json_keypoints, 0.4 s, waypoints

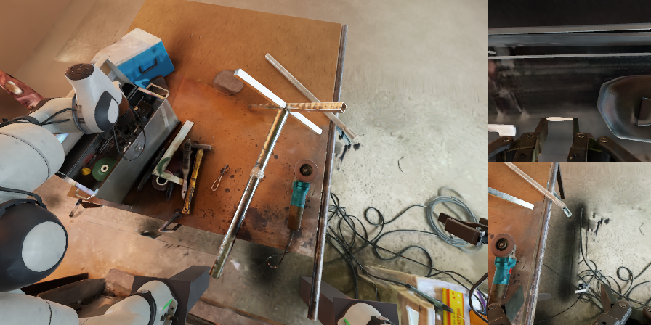R 348 -445 413, 50 2 -87, -4 -100 -4, 88. L 639 549 164, 4 10 -99, 93 -38 0, 32. Camera 266 43 934, 33 5 -94, 9 -100 -3
{"right": {"points": [287.9, -447.4, 516.6, 349.7, -391.4, 414.8, 345.9, -499.1, 410.4]}, "left": {"points": [634.4, 537.7, 283.8, 663.6, 539.2, 164.5, 615.3, 559.0, 164.4]}}

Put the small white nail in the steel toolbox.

{"left": {"points": [630.0, 534.5, 289.4, 643.8, 542.8, 170.1, 625.0, 550.2, 170.1]}}
